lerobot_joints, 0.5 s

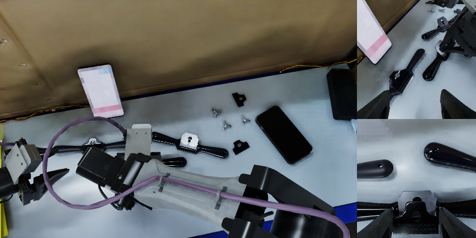R joints 54 126 87 -36 28 60, 334 95 42, 51 -10 -85, -17 -98 1, 44. L joints 33 118 73 -64 63 110, 344 272 110, 35 -83 -44, -92 -40 1, 49. Camera 112 50 739, 41 -8 -91, -19 -98 0
{"right_j1.pos": 53.9, "right_j2.pos": 126.2, "right_j3.pos": 86.8, "right_j4.pos": -36.4, "right_j5.pos": 28.2, "right_j6.pos": 60.2, "right_grip.pos": 49, "left_j1.pos": 32.7, "left_j2.pos": 118.4, "left_j3.pos": 73.3, "left_j4.pos": -63.5, "left_j5.pos": 62.6, "left_j6.pos": 110.2, "left_grip.pos": 55}

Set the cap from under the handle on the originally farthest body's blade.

{"right_j1.pos": 52.6, "right_j2.pos": 128.3, "right_j3.pos": 86.7, "right_j4.pos": -33.9, "right_j5.pos": 27.6, "right_j6.pos": 58.6, "right_grip.pos": 44, "left_j1.pos": 32.7, "left_j2.pos": 118.4, "left_j3.pos": 73.3, "left_j4.pos": -63.5, "left_j5.pos": 62.6, "left_j6.pos": 110.2, "left_grip.pos": 55}
